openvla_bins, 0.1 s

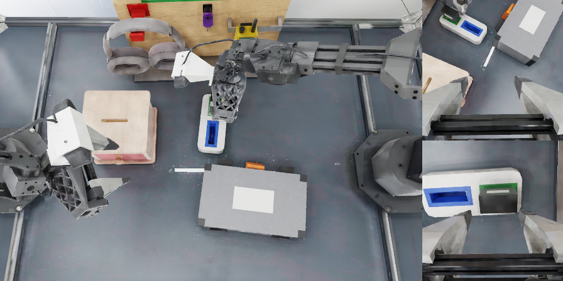R 24 -93 786, -12 29 95, 13 -94 31, 61. L -163 42 555, 63 -1 78, 40 86 -32, 60. Camera 792, 1 -30 -96

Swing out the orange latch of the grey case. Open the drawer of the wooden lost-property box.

131 129 121 123 132 135 253 127 131 132 127 124 118 244
